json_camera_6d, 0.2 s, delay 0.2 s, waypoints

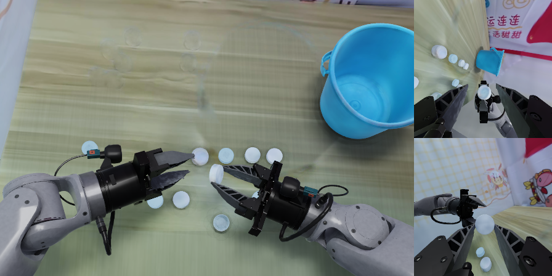R 24 68 719, -91 -40 6, 36 -73 58, 33. L -33 52 718, 88 -24 40, 22 -55 -80, 53. Camera 862, 1 -28 -96
{"right": {"position": [0.024, 0.068, 0.719], "rotation": [0.188, -0.549, -0.815, 0.363, -0.732, 0.576], "gripper": 0.033}, "left": {"position": [-0.033, 0.052, 0.718], "rotation": [-0.416, -0.798, 0.436, 0.218, -0.553, -0.804], "gripper": 0.053}}

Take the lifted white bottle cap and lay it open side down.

{"right": {"position": [0.013, 0.076, 0.744], "rotation": [0.037, -0.611, -0.791, 0.456, -0.694, 0.557], "gripper": 0.000}, "left": {"position": [-0.078, 0.046, 0.752], "rotation": [-0.443, -0.847, 0.293, 0.425, -0.486, -0.764], "gripper": 0.055}}
